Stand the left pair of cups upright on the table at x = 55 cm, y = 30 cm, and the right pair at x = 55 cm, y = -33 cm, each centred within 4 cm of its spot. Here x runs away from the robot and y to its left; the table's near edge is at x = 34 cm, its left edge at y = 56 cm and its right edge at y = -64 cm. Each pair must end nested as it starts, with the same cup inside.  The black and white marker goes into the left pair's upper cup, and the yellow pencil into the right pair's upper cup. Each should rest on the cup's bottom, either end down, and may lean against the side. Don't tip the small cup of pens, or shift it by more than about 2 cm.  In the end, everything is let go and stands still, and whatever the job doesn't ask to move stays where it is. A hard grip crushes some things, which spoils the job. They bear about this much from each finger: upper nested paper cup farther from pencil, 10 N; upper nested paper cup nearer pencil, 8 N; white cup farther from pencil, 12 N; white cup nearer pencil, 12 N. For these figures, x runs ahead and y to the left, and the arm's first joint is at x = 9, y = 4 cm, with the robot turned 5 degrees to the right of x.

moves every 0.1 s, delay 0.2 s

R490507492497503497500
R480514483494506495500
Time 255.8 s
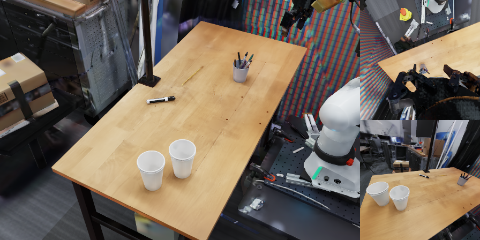C542 R598668552489599507425496434083e667613444

R463525469489511491500
R450532458484514488500
R442537452481517487500
R440539451479518486500
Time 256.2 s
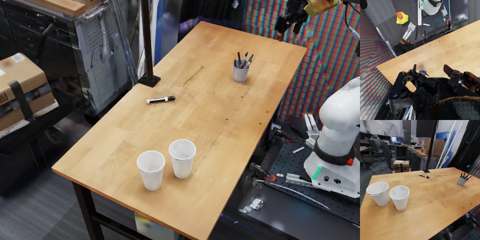C542 R593672547493600502421496438083e663611445

R440539452478519486500
R440536453477519487500
R439534453476519488500
R438533453476519489500
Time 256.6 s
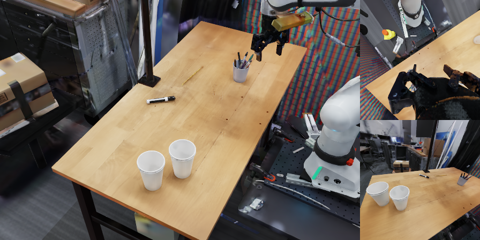C542 R576685531504599484412496453083e653605454

R437532453475518489500
R437532453475518490500
R436532453475518491500
R436533453475518492500
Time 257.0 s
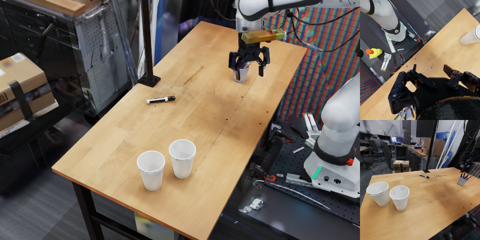C542 R561696518508593464405496468083e641601465

R435533454475518493500
R433535455476518494500
R432536456476518496500
R431537456476518497500
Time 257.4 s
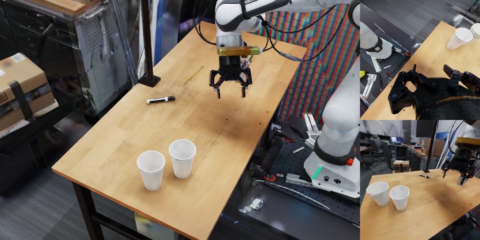C542 R544706502506580441401496486083e626600477

R432537456476518498500
R433536457477517498500
R439533462479515499500
R444529466482514500500
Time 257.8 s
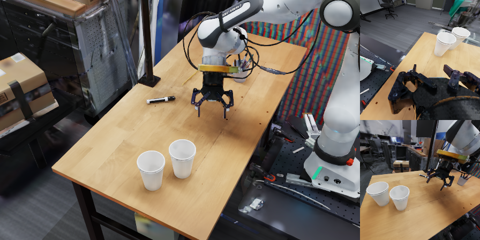C542 R524719486493561421400497506083e609605488

R455522476486511501500
R464516483490508502500
R476508491494505502500
R483502497497503502500
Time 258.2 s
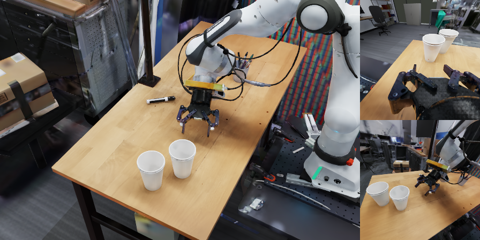C542 R510728475483546413402501520083e597612495

R488499500
R491497500
R492497500
R493498499
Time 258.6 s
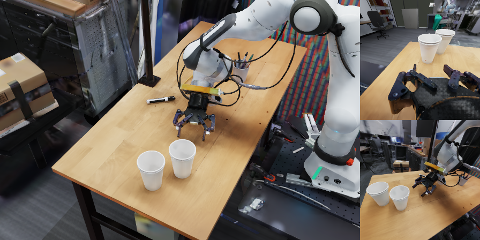C542 R507730474480542412403501523083e594614497

R495499499
R496500499
R498501499
hold
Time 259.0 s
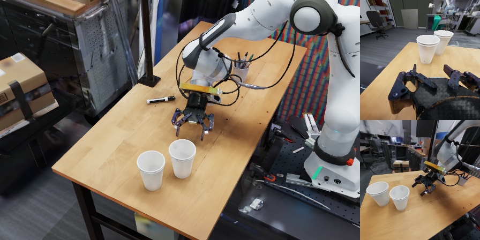C542 R505729474479542412403500523083e594614497

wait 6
R498504492
R496509483
R493516468
R492522457
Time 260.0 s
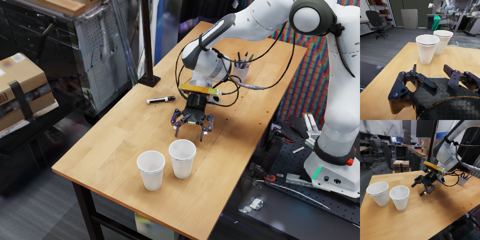C542 R504730473479542412403500524083e593614497

R494522453
R495520455
R496514461
R496509466
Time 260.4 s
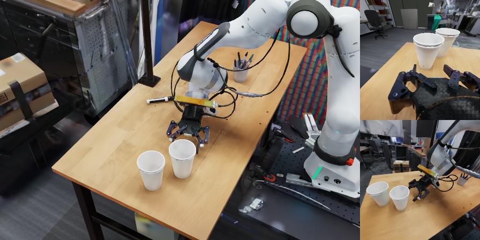C542 R501735461479542412403500523083e589616495

R497505473
R499504477
R501503486
R503502493
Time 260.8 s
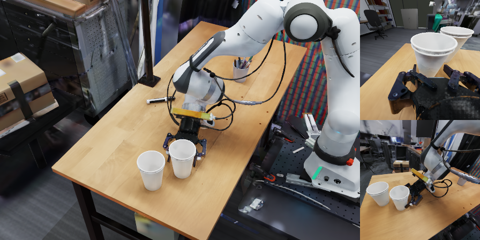C542 R499738450479542412403500523083e586618493

R506500498501500500492
R507499500501500500492
R509493499501500500494
R511487498
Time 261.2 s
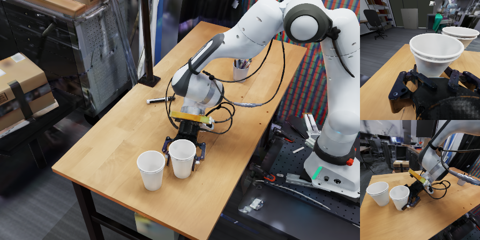C542 R498738447479542412403500523078e585618492

R511477498
R511468498
R511462499
R511458498
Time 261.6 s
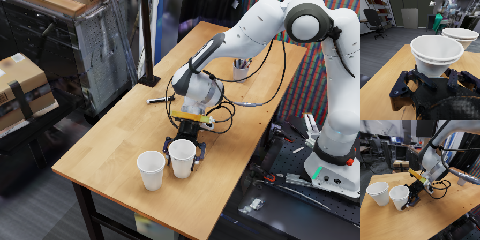C542 R498737447479542412403499523075e587617491

R512463498
R513469498499500497500
R514479498499500497500
R514486499499500497500
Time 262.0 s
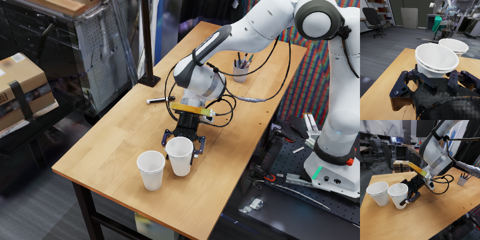C542 R497728447478543412403497523075e591613488

R514491499499500496500
R513492499498500496500
R513492499498500496500
R512492499498500497500
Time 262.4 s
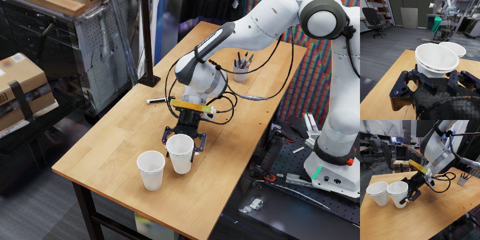C542 R498726447478543412403497523075e594611487

R511492500
R508494501
R505496501
R503499501
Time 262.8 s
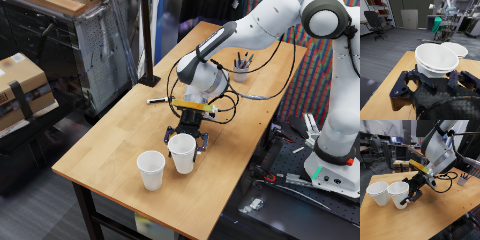C542 R500724446478542412403500524075e595611487

hold
R500502500
R499502500
R499502500
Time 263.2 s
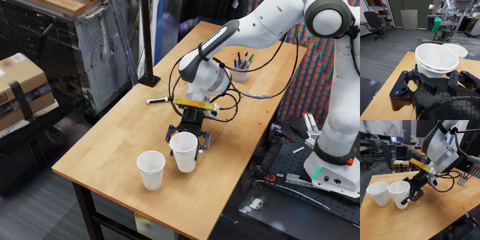C542 R501723447478542412403500524075e596610486

R498502500
R498502500
R498501500
R498501500
